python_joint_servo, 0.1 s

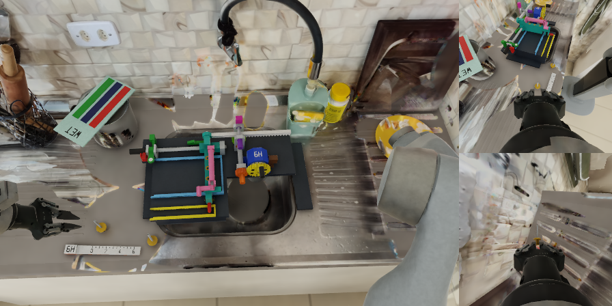R joints -122 -75 7 82 -53 27 0, 503 -656 76, 11 -64 -76, -31 71 -63, 11. L joints -98 -21 152 -106 -58 20 52, 412 303 101, 17 -47 -87, -94 -34 0, 22. Camera 126 -62 952, 48 -2 -88, -4 -100 0
right.servo_j([-2.134, -1.317, 0.116, 1.431, -0.931, 0.466, -0.001])
right.gripper.move(0.011)
left.servo_j([-1.708, -0.358, 2.645, -1.852, -1.016, 0.348, 0.900])
left.gripper.move(0.022)

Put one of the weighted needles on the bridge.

right.servo_j([-1.970, -1.353, 0.150, 1.589, -0.965, 0.397, 0.059])
right.gripper.move(0.000)
left.gripper.move(0.021)
